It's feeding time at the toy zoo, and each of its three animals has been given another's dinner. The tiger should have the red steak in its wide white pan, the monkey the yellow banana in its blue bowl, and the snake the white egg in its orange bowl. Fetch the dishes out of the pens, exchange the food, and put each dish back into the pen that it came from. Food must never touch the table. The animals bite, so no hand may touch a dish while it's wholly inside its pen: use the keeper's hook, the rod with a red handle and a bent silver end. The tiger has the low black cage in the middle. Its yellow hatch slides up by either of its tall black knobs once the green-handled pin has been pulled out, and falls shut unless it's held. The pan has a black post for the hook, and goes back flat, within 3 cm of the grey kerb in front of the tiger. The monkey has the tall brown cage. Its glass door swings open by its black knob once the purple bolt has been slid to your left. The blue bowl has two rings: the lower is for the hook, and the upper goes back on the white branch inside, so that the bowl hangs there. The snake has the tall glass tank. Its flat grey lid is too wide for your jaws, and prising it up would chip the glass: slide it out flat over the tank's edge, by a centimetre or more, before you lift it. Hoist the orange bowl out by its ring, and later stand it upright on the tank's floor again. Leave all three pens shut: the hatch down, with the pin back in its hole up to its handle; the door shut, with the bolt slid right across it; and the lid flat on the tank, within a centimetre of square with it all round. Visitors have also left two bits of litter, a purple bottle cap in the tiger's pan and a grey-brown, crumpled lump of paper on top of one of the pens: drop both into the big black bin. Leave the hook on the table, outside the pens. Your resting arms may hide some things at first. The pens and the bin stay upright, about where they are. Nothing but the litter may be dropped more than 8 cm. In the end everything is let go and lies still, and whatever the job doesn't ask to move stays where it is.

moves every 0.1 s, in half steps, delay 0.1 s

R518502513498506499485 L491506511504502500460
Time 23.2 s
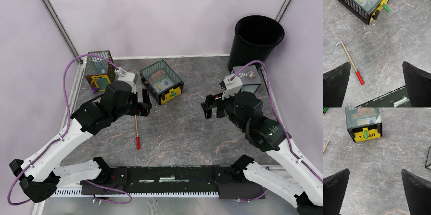C560 R540663355463534586593506537084 L471668355537557573593481469084

R535504524495510498485 L482514520511504500460
R557506543491518496490 L464520532515502500460
R567508552487518494500 L453512542521500498480
R568502554487516494500 L448502547525498498484
R546490540493508497500 L465492539523502497494
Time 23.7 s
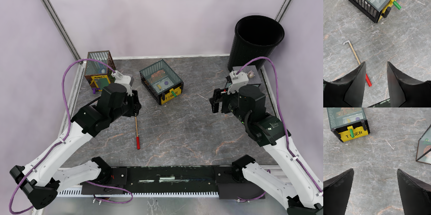C560 R550667361474541588597507525070 L463675358533557575594484471029

R545482538496508498500 L465496539523502497500
R547480541496508498500 L461498544524500500500
R562480552495514498500 L447506549524498500500
R556482547497512497500 L458498540522500499500
R552488545495510496500 L460496541524500500500
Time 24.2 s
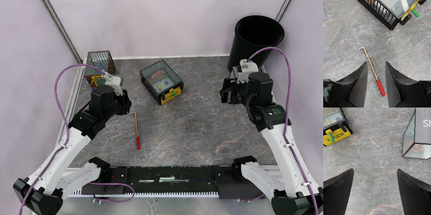C560 R563669371487549586599507511070 L451681365527552581596487476026

R555486544495510496500 L459494543526500501500
R568478553495516496500 L447500549528498502500
R558476546500514496500 L455494541523498502500
R557482545497514497500 L456494544525500503500
R559484544495514496500 L457496547525500503500
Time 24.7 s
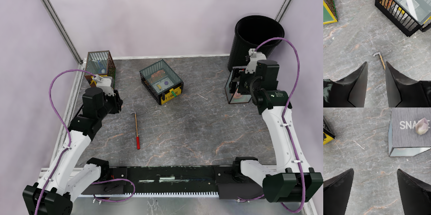C560 R573671379495556583600506501070 L442685371522547585597490480026

R573480557494520493500 L443506553525496503500
R562482548496516494500 L454504545523498504500
R563486546494516493500 L455500548524498504500
R570486544494518493500 L453494547526500505500
R583484555493522492500 L440498552528496506500
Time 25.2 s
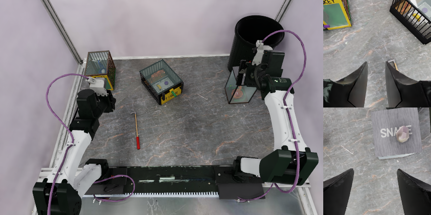C560 R585672388505562579599505490070 L430692378516541590599493486026

R570486544495520491500 L450494543524498504500
R556488532495516491500 L450494543525498507500
R546486520497514492500 L446490548529498509500
R548480524499514493500 L431498552531494509500
R542480519501512494500 L423506553529492509500
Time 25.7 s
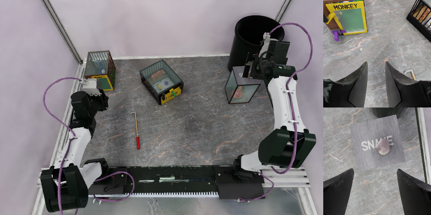C560 R594672395513565575598502481070 L418698384508535593600496493026

R530486511501508494500 L425500554531492509500
R518486504500506496500 L427492555533494510500
R514482502502504495500 L431490550531494509500
R514480504502504495500 L437490544526494510500
R514480504504504495500 L446490537523496508500
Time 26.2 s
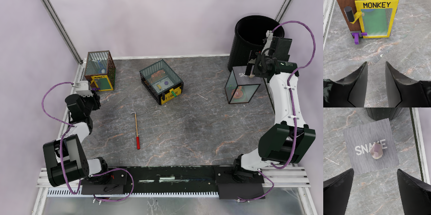C560 R596672396515566574598501479070 L403706392499529596600497502026

R512482503504504495500 L457486531521498507500
R510490502 L464484528518498508500
R506496501 L472480523516500507500
R504498502 L477478522515500507500
L478478521513500506500
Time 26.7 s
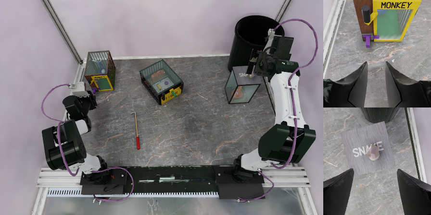C560 R598671397518565574597500477070 L398710395496527596600498504026

L478480521513500506500
L478478521511498505500
L477476522511498505500
L476476524511498505500
L476472524513498506500
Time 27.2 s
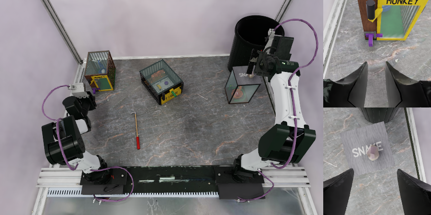C560 R598671397518565574597500477070 L396713395495528596600497506026

L479466523513500506500
L480458524515500507500
L483454523516500507500
L483454523516500507500
L483456523515500507500
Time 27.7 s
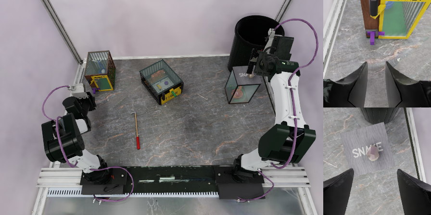C560 R598670397518564574597500477070 L395714396494527596600497507026

L487462520513500506500
L492476512507502503500
L498492504
hold
L501504498
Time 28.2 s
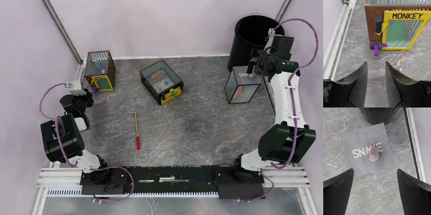C560 R598670397518564575597500477070 L393708398494521598600499506026

L503504499
L501504498
L501504498
L500504500
L500504500
L501504498
L501506498
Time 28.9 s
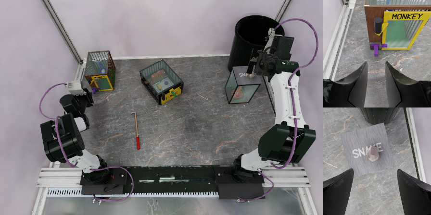C560 R598670397518564575597500477070 L393708398494521598600499506026

L501506498
L501504498
hold
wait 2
R499518513 L497514516497496503500
R497536525503498499500 L492528532493494506500
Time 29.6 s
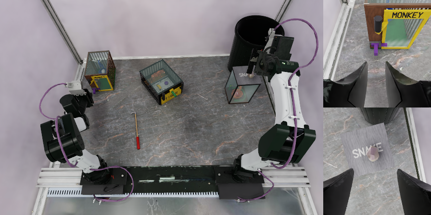C560 R598670397518564575597500477070 L393709398495522597600499506026

R496550533 L490552546489494504500
R494560539502496501500 L492564551485496504500
R493554541 L494568552486498502500
R493534534504496500500 L495544541489498504500
R492538533504496500500 L498536549492498503500
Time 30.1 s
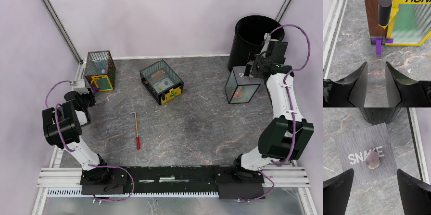C560 R599680401518565574597500477070 L391723406493534594600499507026

R491544535 L501536557493498501500
R491548531500496500500 L504532559
R489548524 L506530546
R493518515497496501460 L500518520496500498500
R499490508500498500460 L494506508498502499500
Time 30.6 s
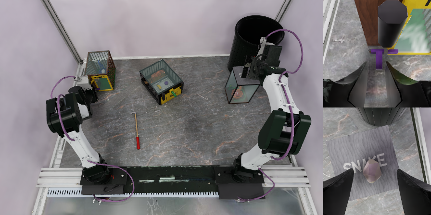C560 R599687405517565574597500477065 L390729414494537593600500507026

R497482507502498501460 L482502501
R497482507502498501467 L477504496499504497500
R495486506500498500472 L465504495
R496490505500498500479 L460504495
R496490505500498500479 L464502497
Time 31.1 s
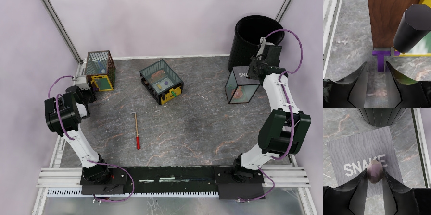C560 R599687405517565574597500478022 L386729415495537593600499505026

R496490505500498500479 L472502498
R496490505 L485498500502500501500
R497496503 L487494501505498504500
L498502475496496500500
R498504499 L508512447488496497500
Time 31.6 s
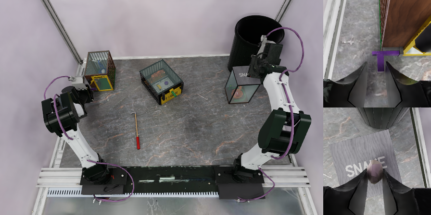C560 R599685406517564575598500478022 L384729415497537593600498504026

L513516438485496495500
R499486497 L523502418476498494500
R497468497498500499490 L529476416474502495500
R497462497 L527468425477502498500
R499456497 L525452445471506500500
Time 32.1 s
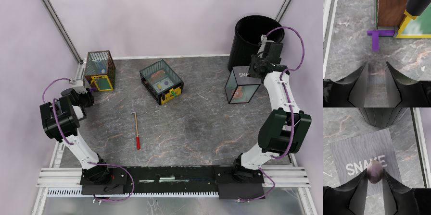C560 R599682406517565574598500478022 L388726405498546589600496504026

R499464497 L523452462465508500500
R497466497498500499490 L524448476458510501500
R499478497 L524424485457512503500
R498492495 L530416478455512504500
R498502495 L532440468457510503500
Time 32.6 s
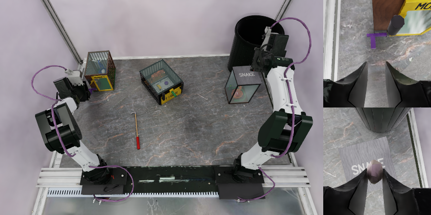C560 R599675406517564575598500478022 L388712405502560580600498499026

R497502497 L532452473460510502508
L530462478467508501508
L526458492473508501506
L522466499478508501500
L519496491478506499500
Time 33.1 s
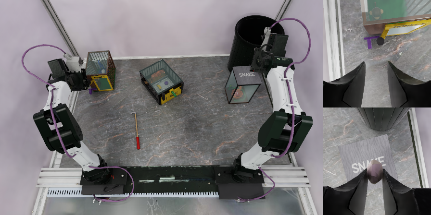C560 R599676406516565574598500478022 L391699406505569573600499494034

L512506492483502499500
L509506495489502500500
L506496507496500500500
L503488512
L505486513501500503500
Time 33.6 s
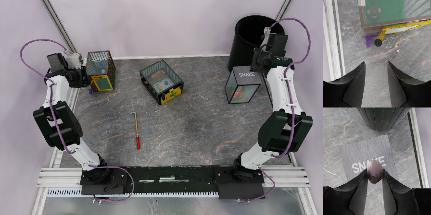C560 R599676406517565574598500478022 L391697407506572569600498493034

L505488513
L506490511502500501500
L505490513
L507496508
L507496508
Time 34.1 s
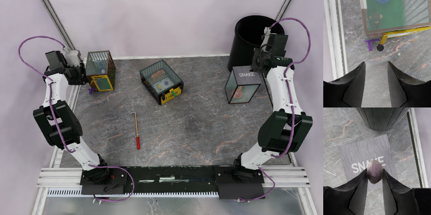C560 R599676406517565574598500478022 L390695409506571570600499493034

L509500504
L510500502
L510500502
L510500502
L508500501
L505500502
L500502500
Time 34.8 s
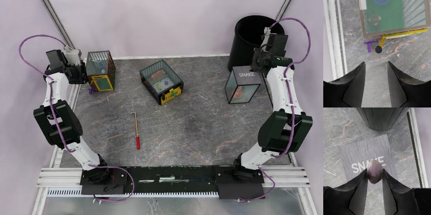C560 R599676406517565574598500478022 L392694409506571570600499492034

hold
hold
hold
hold
R507474519512500499490 L499504508504500502500
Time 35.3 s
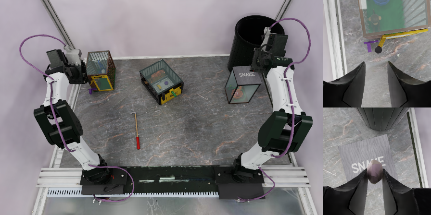C560 R599676406517565574598500478022 L392695410506572570600499492034

R513450534521500496490 L496508518505498502500
R515444540524500495490 L497510521507498503500
R522430549529502493490 L500524524506498501500
R525430551529502493490 L504536521503498499500
R530426555529504493490 L505550518
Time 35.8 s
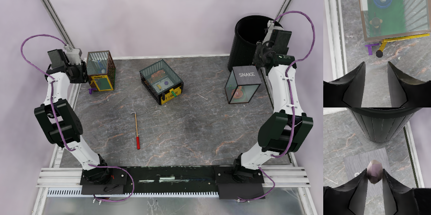C560 R600666411519554582598500478022 L391695412505570571600500494034

R528444545522504495490 L507550510
R529444548522504495490 L507550510496500498500
R534444550522504495490 L507546514
R537442554524504495490 L507544519
R541462569517504497490 L507540514
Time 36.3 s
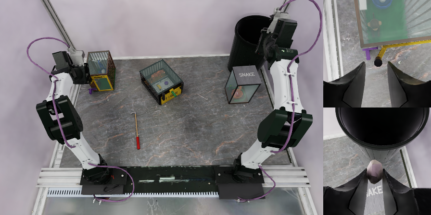C560 R603653420521540589597500477022 L392702415505571570600499494034

R541484580512504499490 L507534510
R537502580 L505528504500500500500
R534530581497502501490 L502518501500502500466
R534542576490502502490 L501510498497502501466
R534540575488502503490 L501502498499504502477
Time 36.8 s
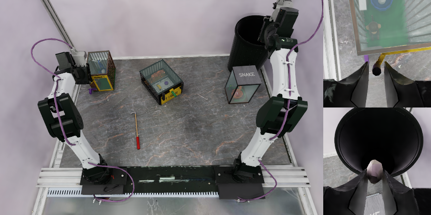C560 R608651436522535591597500477022 L393705417506571570600498494013

R532538565489502504490 L499500497499504502487
R530538555490502502490 L499502497499504502487
R518532532492502503539 L499502497499502502487
R507522519495500502539
R504522502493500501536
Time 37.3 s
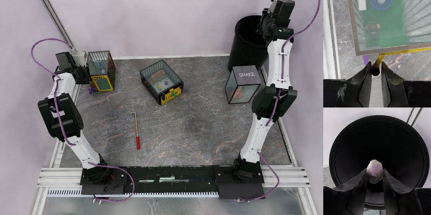C560 R610653448522536591597500477040 L393705417506571570600498494013

R505516498
R510514498 L500504491500498500490
R512514499 L503506484503492499490
R509516500 L508508468503488499490
R509518500 L513508451503482499490
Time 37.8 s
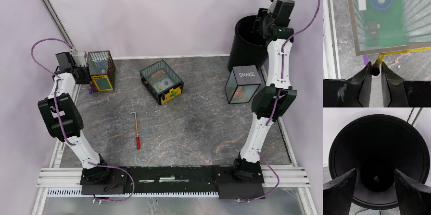C560 R610653448522536591597500477060 L393705416505570571600499494013

R508518501 L521508439501480498490
R506518501 L526508437499478497490
R504512500 L532510442499476497490
R503504499 L536510444499476497490
R503500497 L541510448499476497490
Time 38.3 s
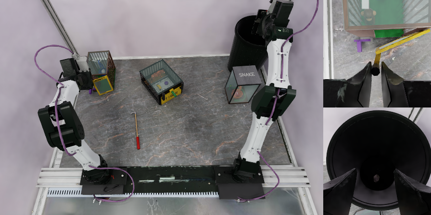C560 R610655448522538590597499477060 L399704407498570571600499504013

R503500497 L544510450499476497490
L548510456499476497490
L551510459499476497490
L553512465499476497490
L554514467497476497490
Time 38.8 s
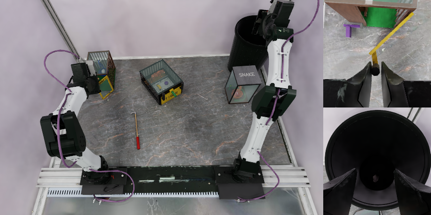C560 R611656448522539589597499476060 L408705401489571570599500515013

R498496499 L555514470495478496490
R498490499 L556514473495478498490
R498488499 L556506488497478497490
R498488499 L555496500502476496490
R497488501 L550496507499474497490
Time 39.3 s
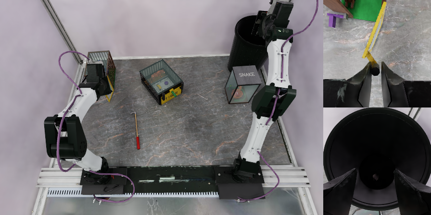C560 R611657448522540589597499476060 L419705399485571569598500522013

R498488499 L545498512499474497490
R498490499 L543498517499474497490
R498490499 L538498519501476498490
R498490499 L525498513501478498490
R498490499 L518498513501482498490
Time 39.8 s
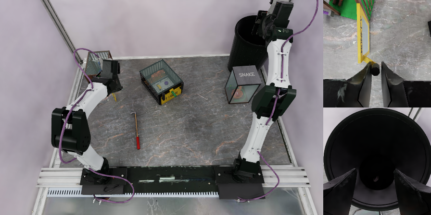C560 R611657448522539589597499477060 L430705403478572566595500531013

R498492499 L514498513501484498490
R498492499 L515498515501486498490
R498492499 L515498515501488498490
R498492499 L508498510503490499490
R498492499 L505498509503490499490
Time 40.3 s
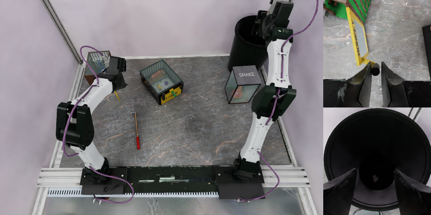C560 R611657448522539589597499477060 L433705406475572565593500536013

R498492499 L507498510503492499490
R499492497 L510498513503492499490
R498492499 L508496512503492499490
R501492498 L502498505502496501522
R500494500 L499500502501498503522
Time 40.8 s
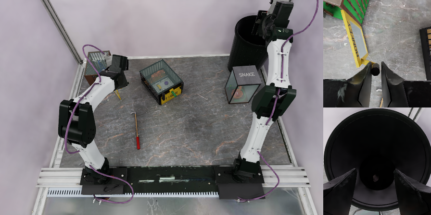C560 R611656448522539590597499477060 L435705408474572565593500537013

R501498498 L498500499501498503520
R499504497
R498506499
R498506499
R500506500
R501506498
R501506498 L496500500
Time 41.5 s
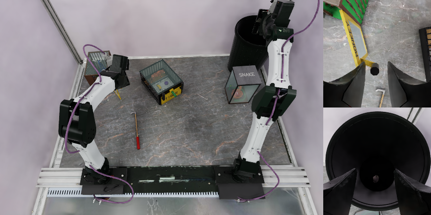C560 R611655448522538590597499477060 L435704408474572565593500537034

R498506499 L496500500
R498506499 L496502500
R500506500
R501506498
R501506498
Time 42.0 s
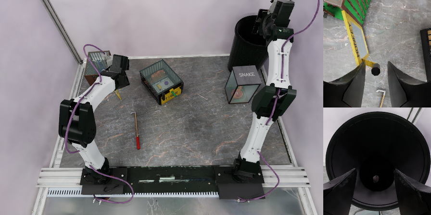C560 R611655448522538590597499477060 L435704408473571565593501538034

R500506500
R500506500
R500506500
R500506500
R500506500
R500504500
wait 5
L502504496
L502502496
hold
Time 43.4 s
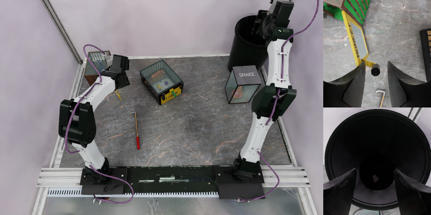C560 R611656448522539590597499477060 L435704408473571565593501538034

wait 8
L501484492
L502468486
L506446481504502500500
L512418479511504500500
L495416491528514502500
L476424505542524504500
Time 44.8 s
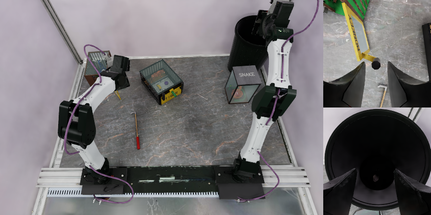C560 R611656448522539590597499477060 L436701405474571565593501536034

L450448508551528508500
L437466513552530510500
L432464524559532511500
L438452531565534512500
L442440531569538513500
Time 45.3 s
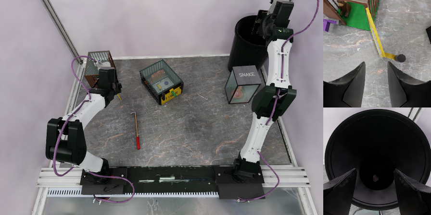C560 R611656448522539590597499477060 L423703401480555581597498525034

L445432530572538515500
L468428532560532514500
L477436527552528512500
L488440523543526511500
L481458513535522509500
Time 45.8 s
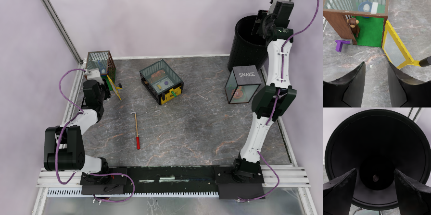C560 R611656448522539590597499477060 L414702402488535593599498513034

L477472507529516509500
L485474509525516509500
L491476509521514507500
L489480510517512506500
L486480511514508504500
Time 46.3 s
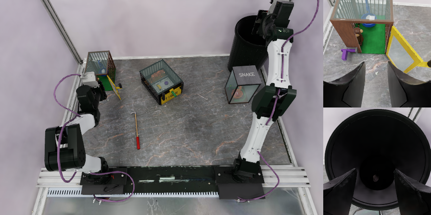C560 R611656448522539590597499477060 L410701402493524597600499508034

L484482511512506503500
L484484511511504505500
L490484508509506504500
L492484507509506504500
L497484507509506504500
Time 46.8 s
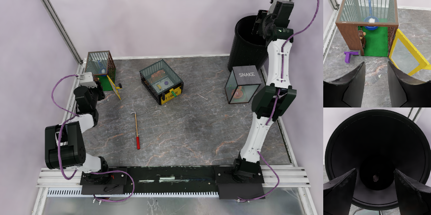C560 R611656448522539590597499477060 L408701403493522597600498508034

L498484505509506504500
L499486506507506503500
L499486506506506505500
L498490504505504504500
L498492504505504504500
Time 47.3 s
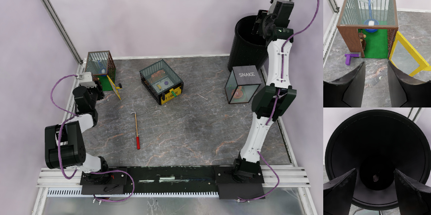C560 R611656448522539590597499477060 L407700403494520598600498507034

L499494502
hold
hold
hold
L501504498
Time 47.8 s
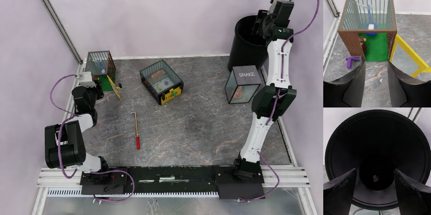C560 R611656448522539590597499477060 L407699404495518598600500505034

L501504498
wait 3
R496494485504500500500 L509524480486494496500
R493490471507500499500 L516544459474488495500
R493492471507500499500 L517546457472488494500
R488488458507500499500 L529538445472488494500
R484498447504498500500 L536530439472486494500
R479524429 L546536426470486493500
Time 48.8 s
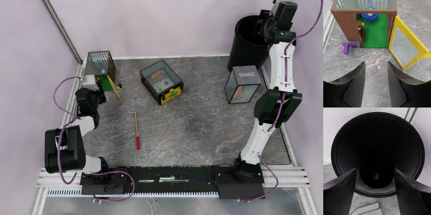C560 R609651439522534591597500477060 L411705397492530595600500509034

R483524444495498502500 L537530438475488493500
R483528446492494503472 L530532437474486495500
R481540445487490505472 L530536432471486496500
R474568431477486507479 L541536424470486498500
R480568443475488506500 L534530434475488497500
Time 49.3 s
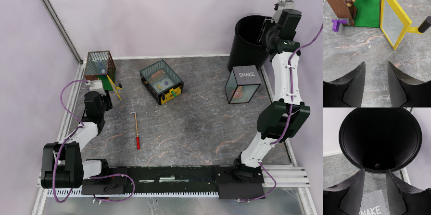C560 R605649426518535592598500480032 L420709386490543590599500511034

R486580443469486510500 L534524434475486497500
R494594445463482514500 L538522429475484497500
R499612445458482516500 L543516429475484497500
R503624444453480516500 L552506429478486495500
R500624445452478518500 L545500433478482495500
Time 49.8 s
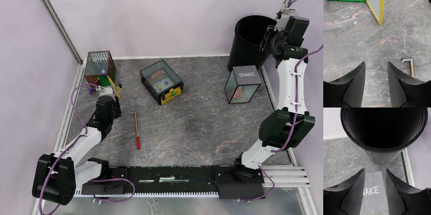C560 R606654416511545589599503487032 L431713374490554583599500511034

R496616450455476517500 L544492441481480494500
R496612450457474518500 L548490442483482494500
R493610451456474520500 L544496441482480496500
R491610452456472520500 L545506435477482498500
R489598466463478519500 L524504452483482499500
